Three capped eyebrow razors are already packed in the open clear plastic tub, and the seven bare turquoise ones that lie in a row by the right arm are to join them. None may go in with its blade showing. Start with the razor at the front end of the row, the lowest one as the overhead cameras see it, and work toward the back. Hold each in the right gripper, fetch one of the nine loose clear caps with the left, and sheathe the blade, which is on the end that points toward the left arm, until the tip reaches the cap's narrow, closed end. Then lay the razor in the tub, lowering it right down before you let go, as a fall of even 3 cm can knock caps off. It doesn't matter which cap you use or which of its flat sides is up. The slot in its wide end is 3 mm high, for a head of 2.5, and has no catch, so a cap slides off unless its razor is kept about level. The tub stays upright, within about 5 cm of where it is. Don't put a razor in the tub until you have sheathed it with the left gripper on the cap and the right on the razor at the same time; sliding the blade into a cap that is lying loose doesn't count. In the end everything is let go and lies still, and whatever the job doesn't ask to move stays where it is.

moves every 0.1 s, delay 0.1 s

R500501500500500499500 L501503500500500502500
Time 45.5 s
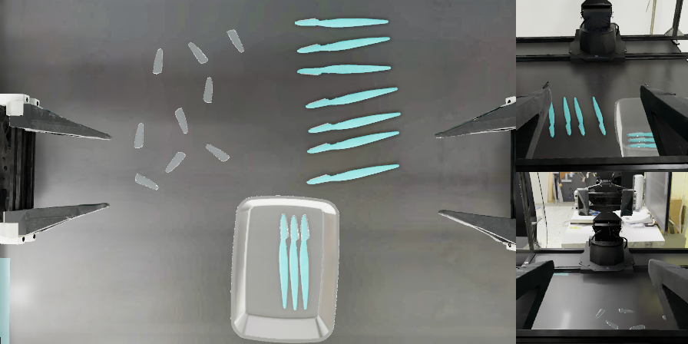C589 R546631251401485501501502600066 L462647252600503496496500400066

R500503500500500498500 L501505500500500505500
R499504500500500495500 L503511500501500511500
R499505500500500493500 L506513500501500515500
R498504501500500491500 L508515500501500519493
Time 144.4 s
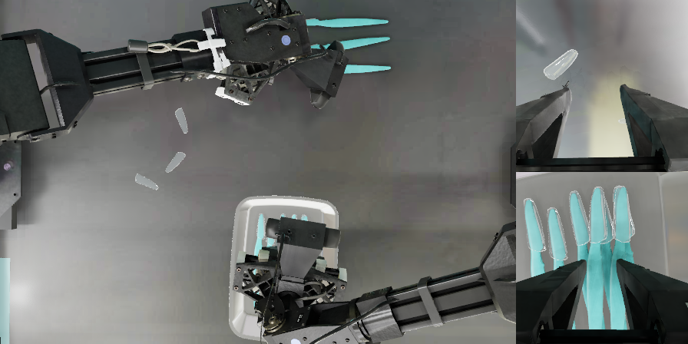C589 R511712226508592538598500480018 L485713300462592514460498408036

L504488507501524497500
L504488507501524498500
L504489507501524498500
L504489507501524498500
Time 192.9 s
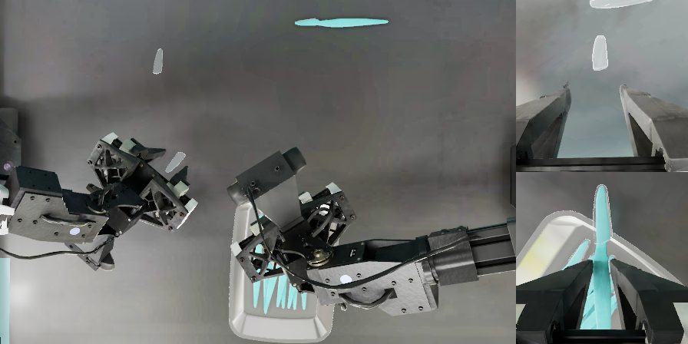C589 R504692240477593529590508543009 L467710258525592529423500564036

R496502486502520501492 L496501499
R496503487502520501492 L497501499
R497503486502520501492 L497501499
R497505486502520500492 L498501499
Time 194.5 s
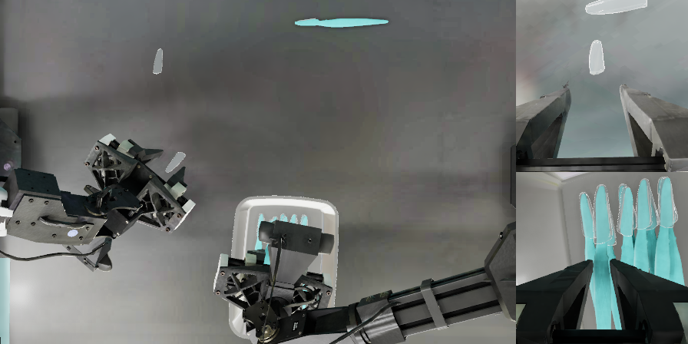C589 R503706226496592539596514477009 L466710258524592530423499564036

R503515504502500498492
R503513504
R504514504502500498492
R503514504502500498492
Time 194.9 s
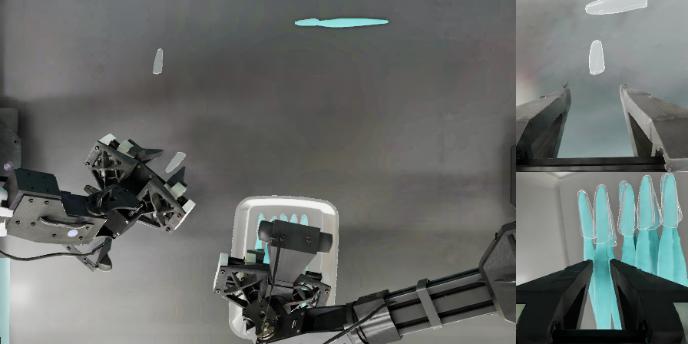C589 R502709226495592539596515477009 L466710258524592530423499564036

R504513504502500498492
R504510504502500498514
R504508505502499498510
R503507505503499498506
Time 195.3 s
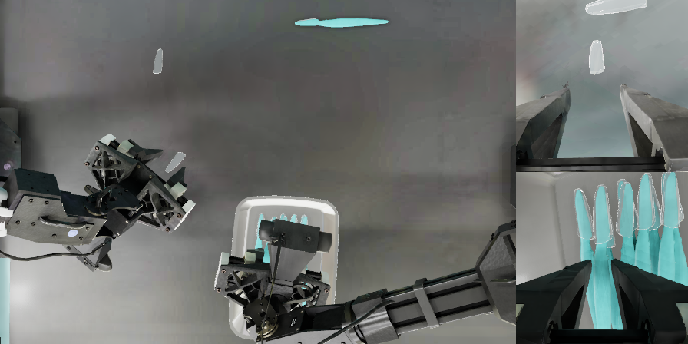C589 R503710225495592538596515477018 L466710258524592530423499564036

R503506505503500498500
R504506505503500497500
R502503503
R501503502
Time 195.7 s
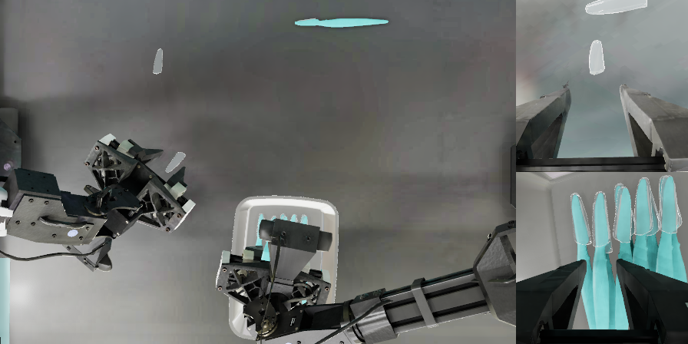C589 R503712226497592540596513477018 L466710258524592530423499564036

hold
hold
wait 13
R501495500 L498506498
R500489501499499499500 L495513497500501500500
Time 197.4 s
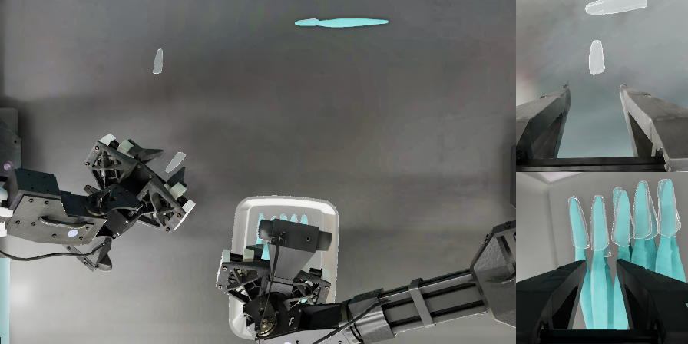C589 R503712227498591541596513477018 L466710258524592530423500564036

R501476502498498496500 L494517497
R501462503498498494500 L494518497
R502454510498496495500 L496514498
R502451518498493496500 L497512500
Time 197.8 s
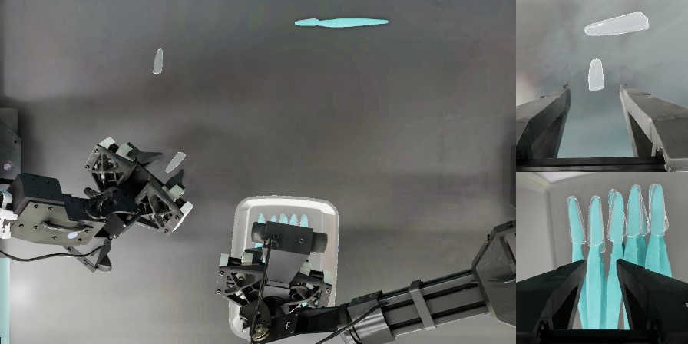C589 R504704227503591541598504482018 L465715257525592529423501564036

R502459519498494498500 L498510500
R503470526498490500500 L497509500
R506480533498485502500 L497508500
R510488540499481503500 L497507500
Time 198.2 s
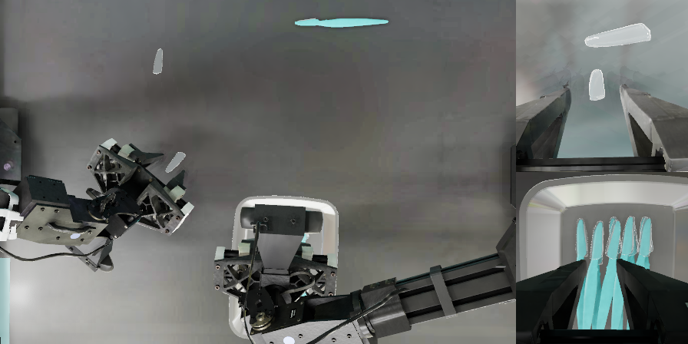C589 R505695234500592539600501497018 L465717257525592529423501564036

R511493544499481504500 L497507501
R512496543499480504505 L498506501500501501493
R513497543499480504505 L497505500501501501493
R513499543499480503500 L497504501501500501492
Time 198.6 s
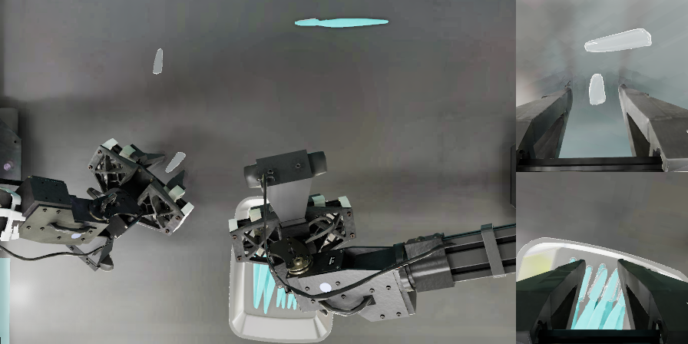C589 R508693248487592536597505523022 L466717257526592529424501565031

R513501542499480503500 L497505501
R513504542500481502500 L497505501500500502493
R514506540499481501500 L498504500500500501495
R514508540499481500500 L498502501500500501493
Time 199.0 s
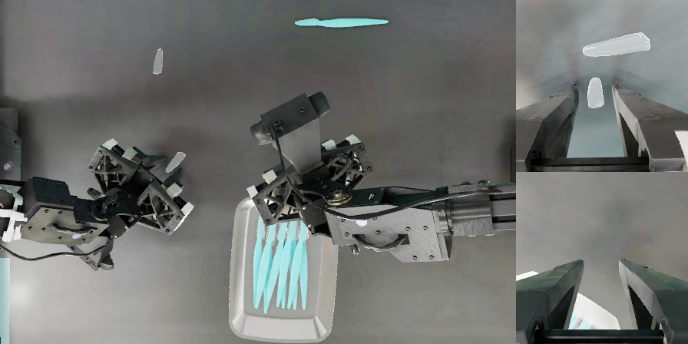C589 R511694262477592531587506549022 L465718257525592529424500565023

R514510539500482500500 L498501500500501501495
R513511539500482500506 L499501500500500501493
R513511538500482500506 L499501500500500501495
R514510539500482500500 L498501501500500501491
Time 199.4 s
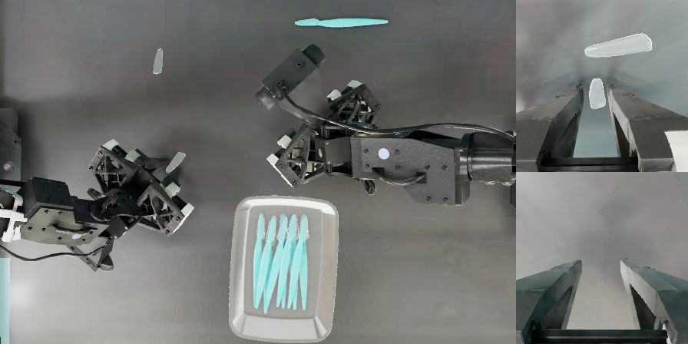C589 R514698275471593524571504570028 L465718257526592529424501565015

R514510538499482500500 L499500501500500501493
R513510538499482500500 L499500501500500501488
R513511538499483500500 L499500501500500500488
R514513537499484500500 L499495501500499500489
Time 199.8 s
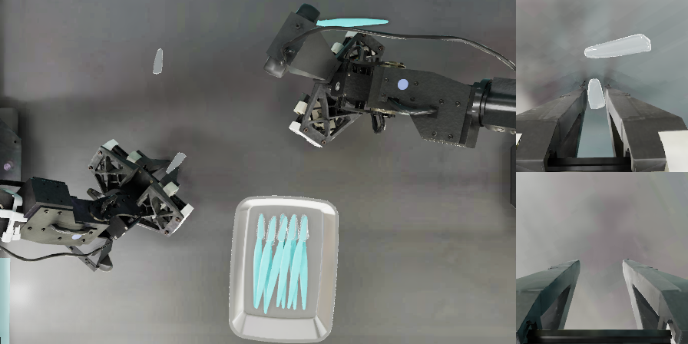C589 R517700288466593517549502587028 L465718256525592529425500566012

R515516536499484500500 L500491501
R514517533499485499505 L508484502500505500490
R513516532499486499505 L519478502500510498490
R510513528499488500500 L532480505499514497490
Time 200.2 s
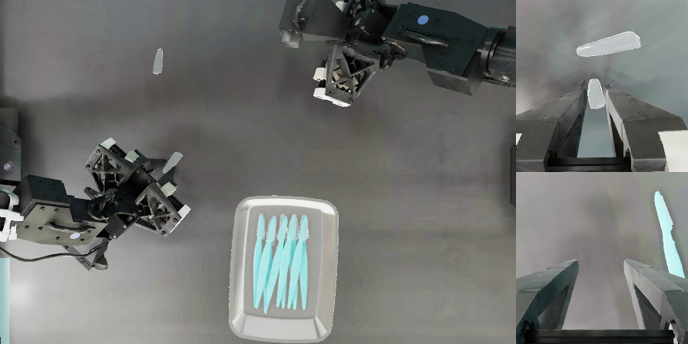C589 R521704299465593509527501596032 L465716257524593528429497570012

R507510526498490501500 L538485506499517497490
R504506517498495501500 L529489505499511496490
R503505513498497501500 L526492504499509497490
R501505511499497501500 L526493503499511498490
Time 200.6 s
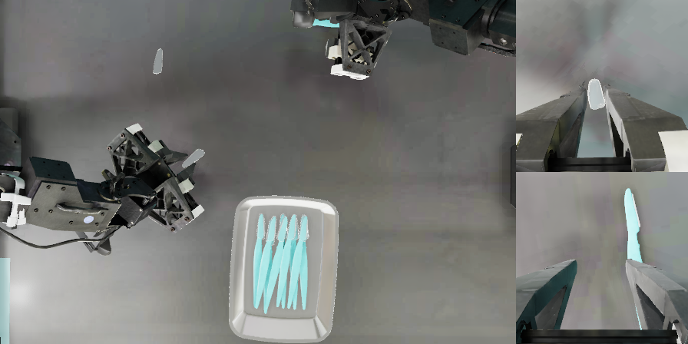C589 R524706305464593504515501599032 L474713258529593523443497582012

R502505512499497501500 L527494504499511498490
R502504510 L520494504499507497490
R502503509499499501500 L518494503499505497490
R502503508 L518493502499505497490
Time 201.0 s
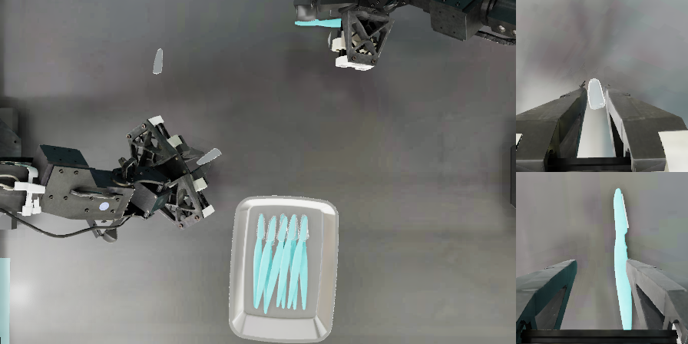C589 R524707308464593503510501600032 L479713259532593519453498588012

R501503508499499500500 L518493503499505498490
R501503508499499500500 L517494503499505498490
R501503506 L515494503499503497490
R501504506499500501500 L514494503499503497490
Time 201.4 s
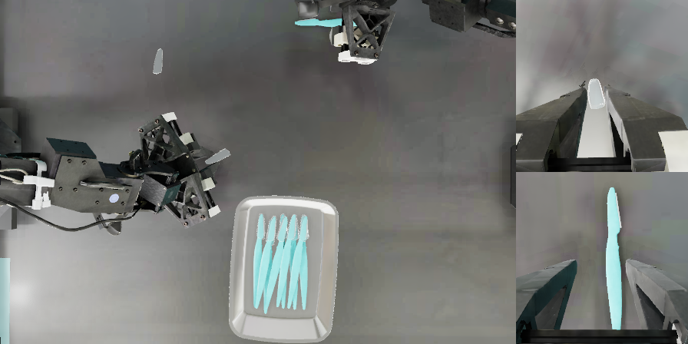C589 R525708309464593501506501600032 L483713259533593516459498591012

R502504507499500501500 L515493504500504497490
R501503507 L514493504500503497490
R501502505 L511493503
R500502503 L509493502
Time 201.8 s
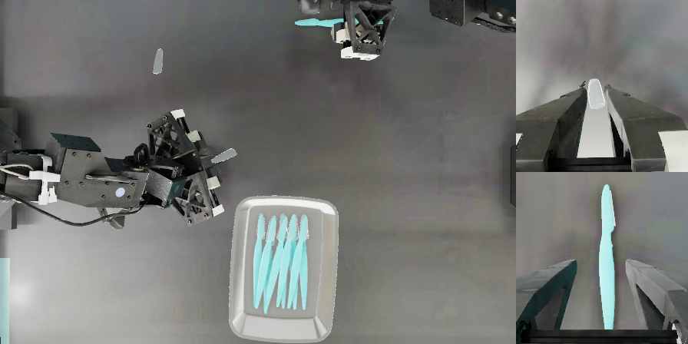C589 R525708311464593501505501600032 L485712259534593515463498593012

R500502503 L508494502
R500502503 L508494502
R501502502 L508494502
R501501503 L506495502
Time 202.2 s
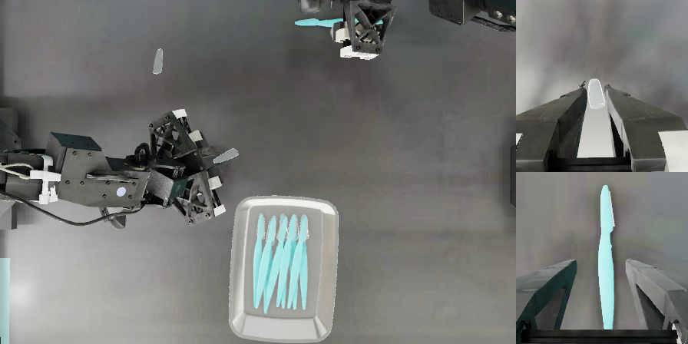C589 R525708311464593500505502600032 L486712259535593515463499593012

R500501502 L503497502
L503498501
L501498500
hold
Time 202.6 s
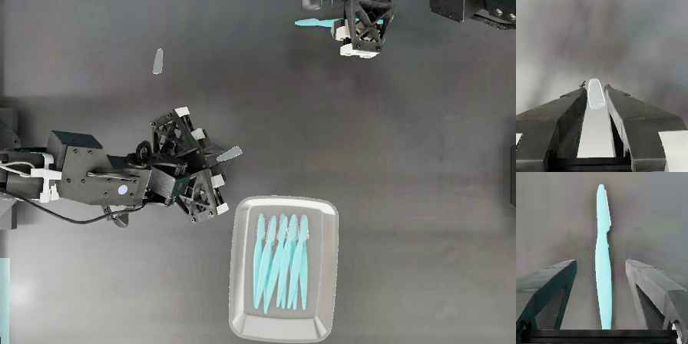C589 R525709311463593500506502600032 L487711260536592515463499593012

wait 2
R500505500501499500500 L503499501500501500490
R500512499 L506499501500503500490
R501515498 L512499502500507500490
R502516496 L516501503500510501490
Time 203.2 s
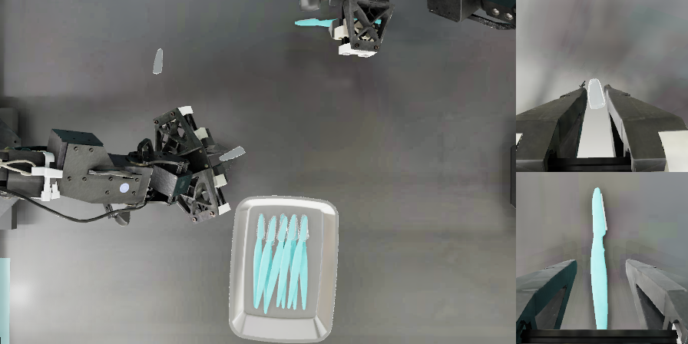C589 R524711312462593502506500600032 L489710260537592514468499595012

R504516495 L517501503499510501490
R504514494 L517501502499509500490
R504512495 L515500501499508500490
R505510495 L514501501499508500490
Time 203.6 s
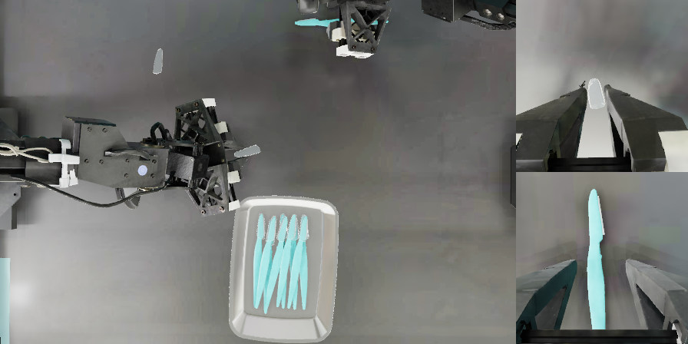C589 R524714313462593502506500600032 L495710261538592509481499598012

R504509494 L511501501499506500490
R505508494 L508502501499504501490
R505507493498499499493 L504502500
R505506494498499499493 L501502500
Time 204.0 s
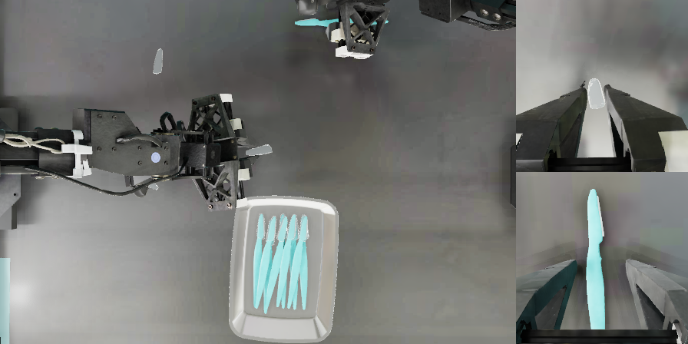C589 R524715312462592502505500600030 L498709261538592506487499599012

R505506495499500499492
R505506495499500498495
R505505495499500498493
R505504495499500498495
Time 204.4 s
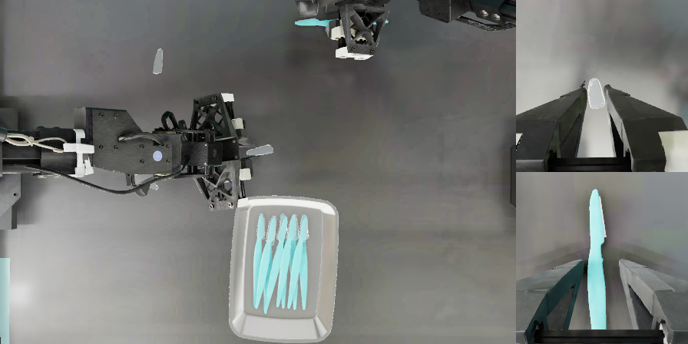C589 R524716312462592502505500600020 L498709261538592506487499599012

R504503495498500499494
R504502496
R503502497499500499491
R503502497500500499493
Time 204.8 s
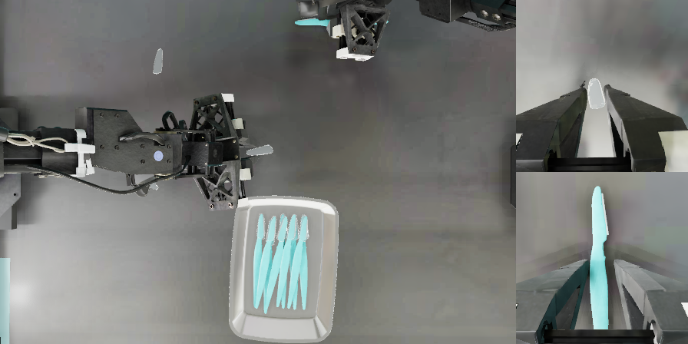C589 R524716312462592501505501600011 L498710261538592506487499599012

R503502496499500499489
R502501497499500499491
R502498497500500499492
R501495498500499499492
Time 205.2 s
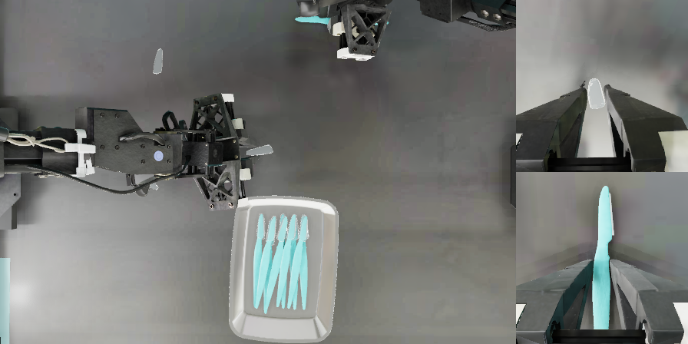C589 R525716312462593501506501600009 L498710261538592506487499599012

R501491498500499500492
R500489499
R498486501
R496483502
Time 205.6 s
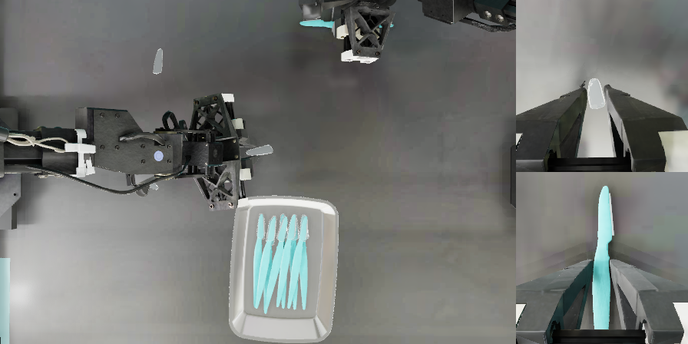C589 R526715310465594499504503600009 L498710261538592506487499599012

R495484503
R494483504502501502492
R494482504502501503492
R493483505502500503492
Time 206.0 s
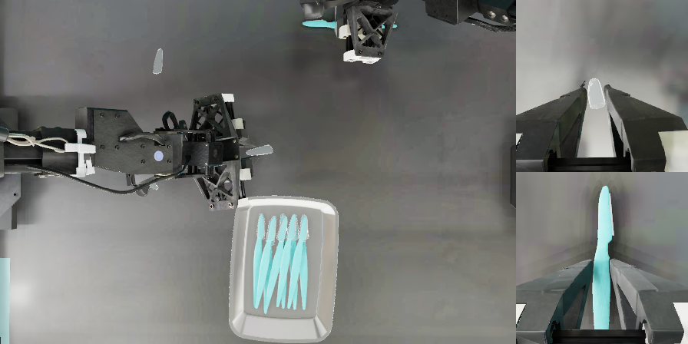C589 R527714310466594499505503600009 L498710261538592506487499599012

R493486505502500503492
R492487505503500503492
R492487506503500503492
R491487506503500504492
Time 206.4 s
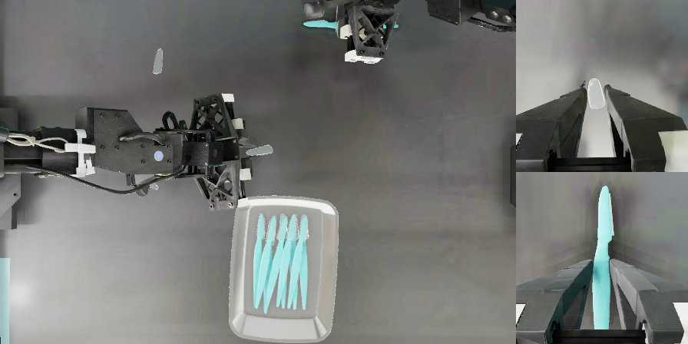C589 R527713310466594498505504600009 L498710261538592506487499599012

R491488506503501504492
R493489506502501503492
R495493503
R497496501
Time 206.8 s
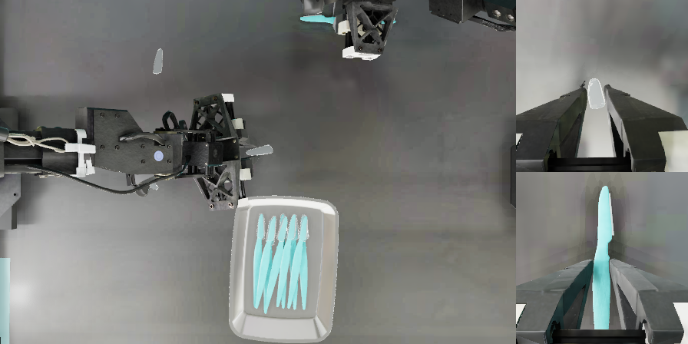C589 R526710311464593500505502600009 L498710261538592506487499599012

hold
hold
hold
R499499495
R499499490500498500492
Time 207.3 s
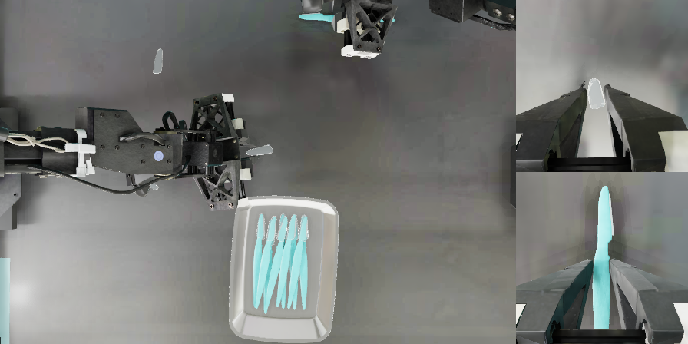C589 R525710311463593501506501600009 L498710261538592506487499599012

R498499477500496501492
R500501466500495500492
R501501458499494500492
R501501455499494500492
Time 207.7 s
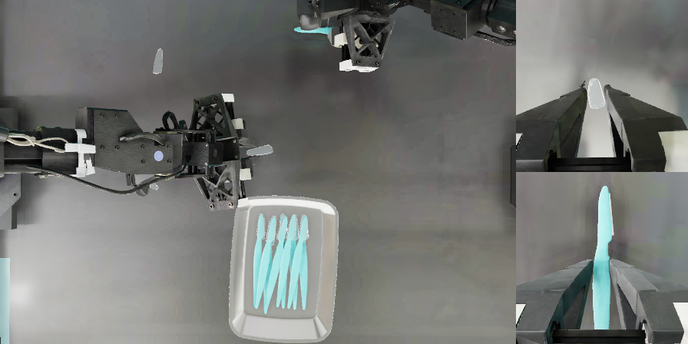C589 R523707302461592500500500600009 L498710261538592506487499599012

R502502456499495500492
R502503456499495500492
R503503456499495499492
R503502457499495499492
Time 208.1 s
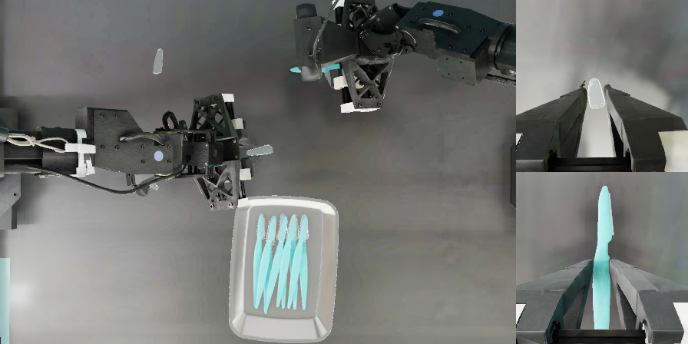C589 R522705288459591497494500600009 L498710261538592506487499599012

R503503459499495499492
R504504460499495499492
R505506474499496499492
R506506477499497498492
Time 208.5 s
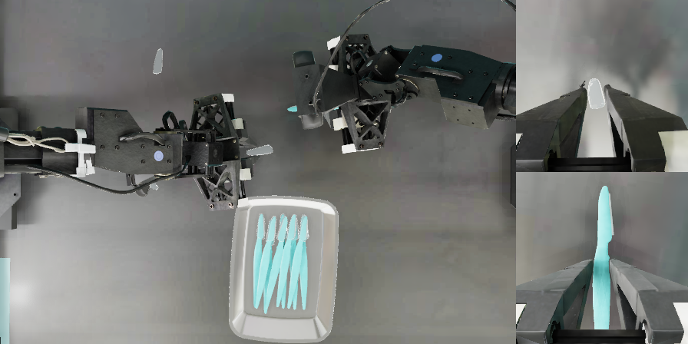C589 R520704274458591494488500599009 L498710261538592506487499599012

R505506479499498498492
R506507482499498498492
R504508482500497498492
R503508485
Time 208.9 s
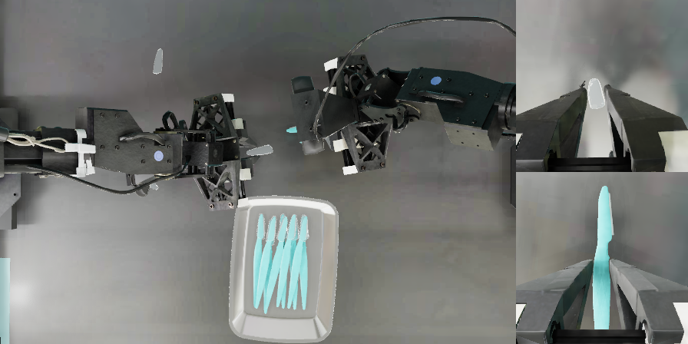C589 R520703268457590493486501599009 L498710261538592506487499599012

R503508487500498498492
R501509490
R500510493
R498510495
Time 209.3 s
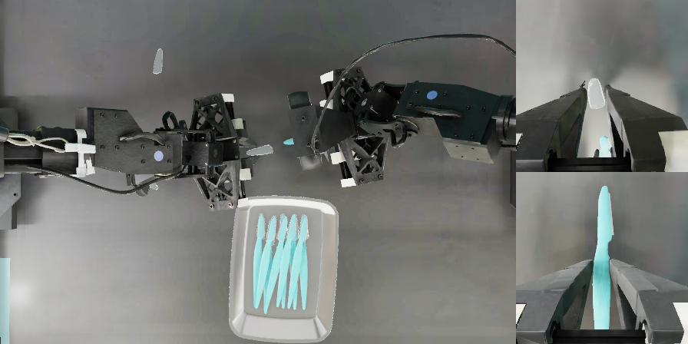C589 R519703265457590493484500599009 L498710261538592506487499599012

R498510496
R496510498
R495511499
R497512499
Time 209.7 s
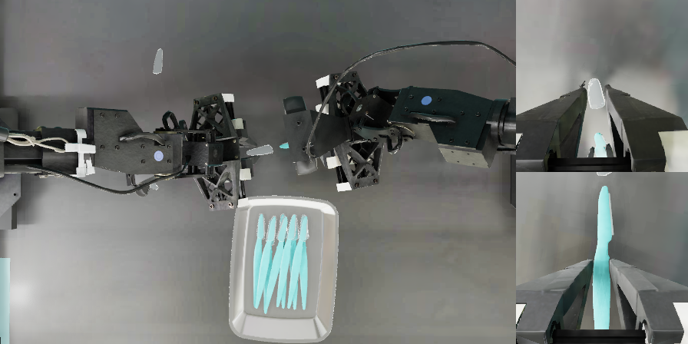C589 R517704264457590493484500599009 L498710261538592506487499599012

R499510499
R501510500
R501510500
R502509500
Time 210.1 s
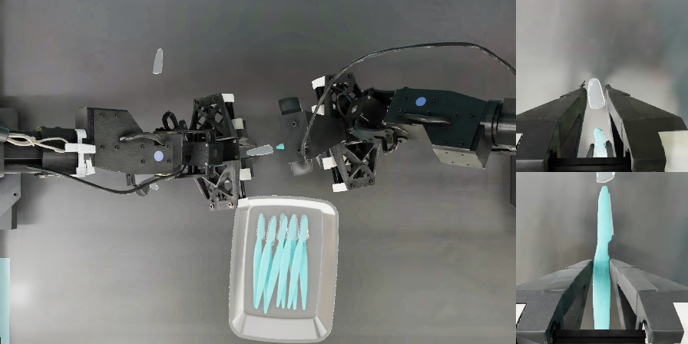C589 R516704264457590493484500599009 L498710261538592506487499599012

R501509500
R501507500
R501504500
hold
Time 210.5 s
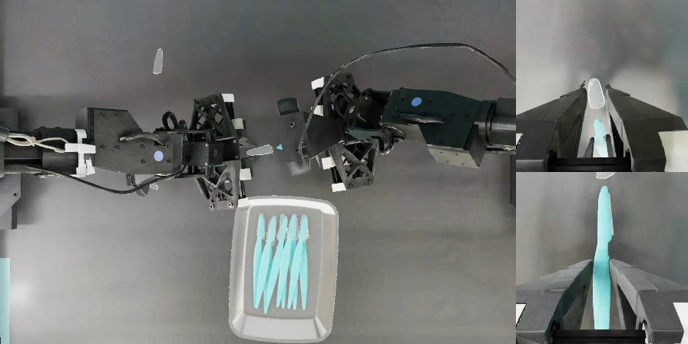C589 R517706264459591493484501599009 L498710261538592506487499599012

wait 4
R500502500
R500504500
R499504500
R499504499
R498502499
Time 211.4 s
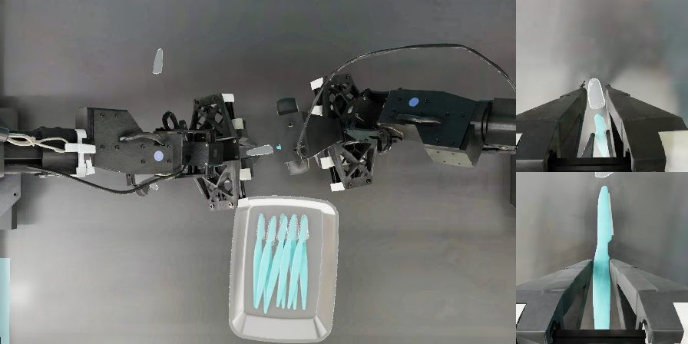C589 R516707264459591493484501599009 L498710261538592506487499599012

R497501499
R496500499
R495500500
R495500500
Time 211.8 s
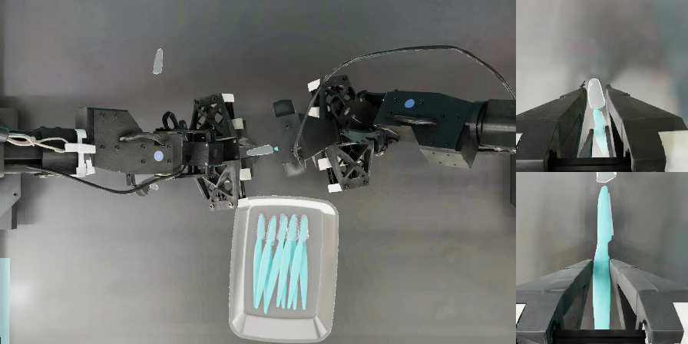C589 R515708263459591493484501599009 L498710261538592506487499599012

R497501500
R497500499
hold
hold
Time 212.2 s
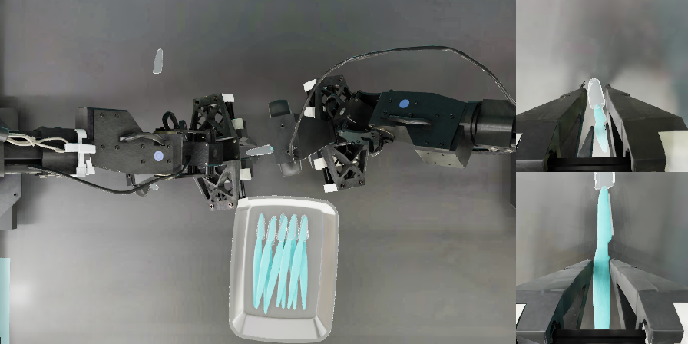C589 R514708263459591493484501599009 L498710261538592506487499599012

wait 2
R498499500500500499492
R496498499
R493498498500500496492
R490498498501500495492
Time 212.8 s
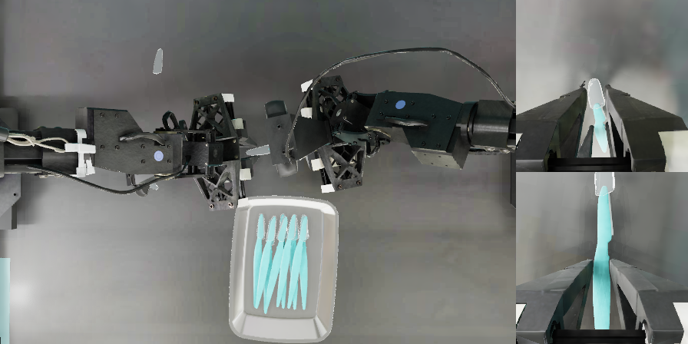C589 R513708263461592493485501599009 L498710261538592506487499599012

R488498497501500496492
R489498497501500497492
R491498499
R494498499
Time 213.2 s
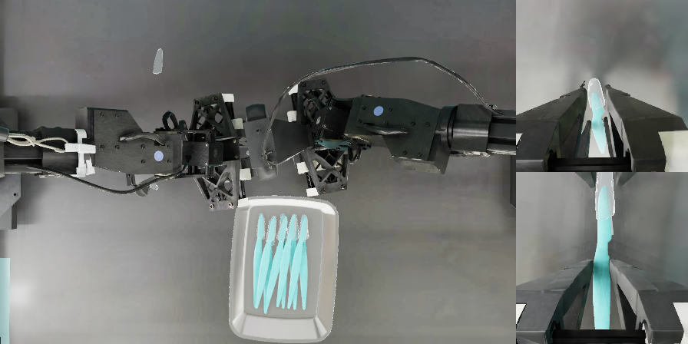C589 R509707262465593494485501599009 L498710261538592506487499599012

R494498500
R493499500
R492499499
R493498499
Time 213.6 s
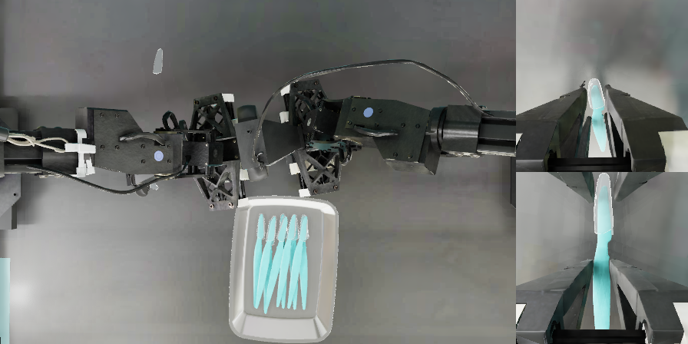C589 R506707262465593494485501599009 L498710261538592506487499599012

R494499499
R497499499
hold
hold
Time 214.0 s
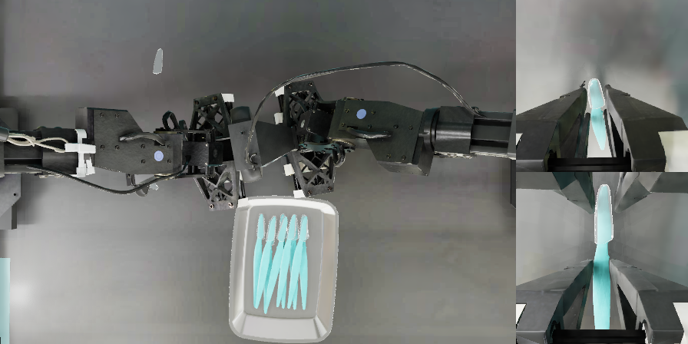C589 R505707262465593494485501599009 L498710261538592506487499599012

hold
L501500500500500500517
L500500500500500499517
R499498500 L500500500500500500513
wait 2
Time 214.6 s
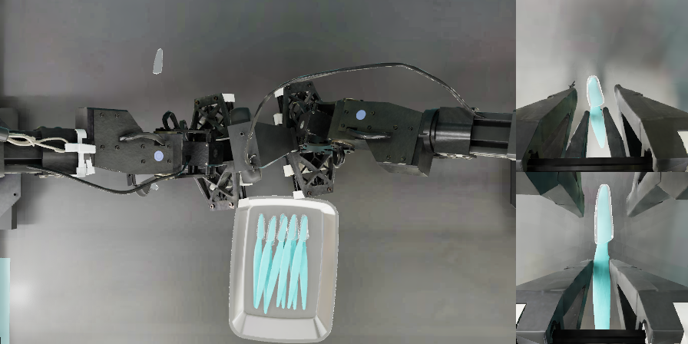C589 R505707262465593494485501599009 L498710261538592506487499599027

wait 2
L496500500
L494499500
R502495501 L483498498
R503490501 L476494497
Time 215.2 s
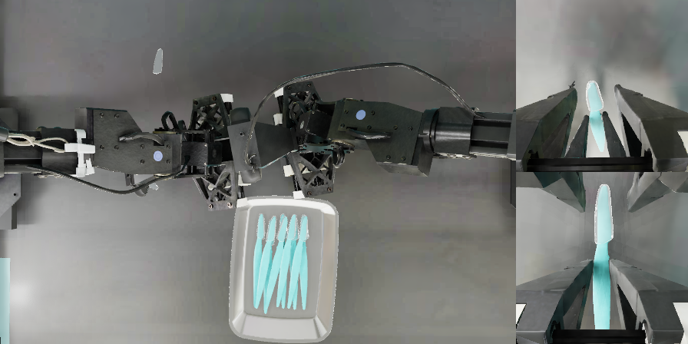C589 R505707261465594494485501599009 L496710261537593505487499599027

R504480498500505500492 L470492495
R504470494500510501492 L467491493
R501469488501515502492 L468487488
R499473483501518502492 L469483485
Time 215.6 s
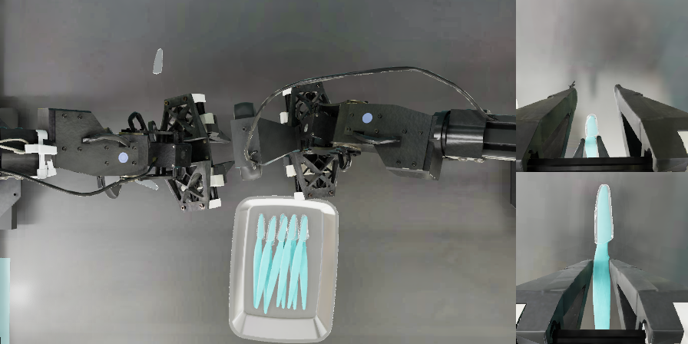C589 R507701261466594498498502600009 L486707260538592506485500599027

R498478482501518502492 L469480481
R498480483502517502492 L469478480
R498485489502512502492 L476484484
R499487489502513502492 L479488486
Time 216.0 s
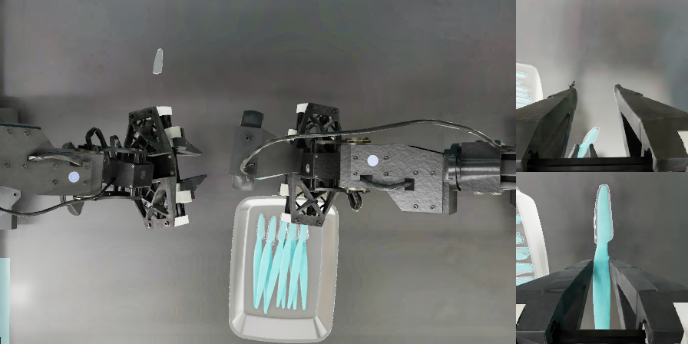C589 R507697255467594506521501598009 L478699254539592505486500599027

R500488487501516501492 L479488487
R500488485501519502492 L482490489
R500489483502519502492 L486494490
R500491483502519502492 L491500494
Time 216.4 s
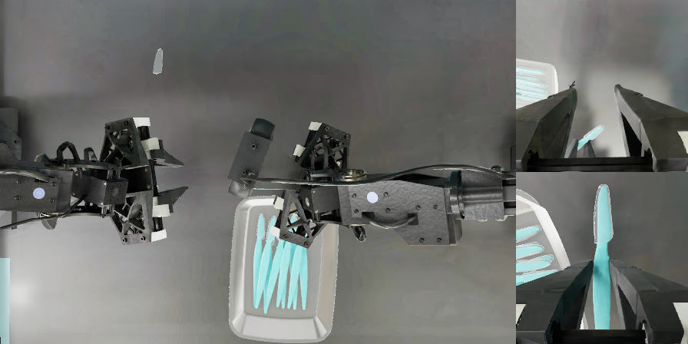C589 R507695250469594515545501589009 L473694251539592506486500599027

R501493484502519501492 L494502496
R501496484502519500492 L496504498
R502500484502520499492 L496504497
R502500484502520500492 L496504497
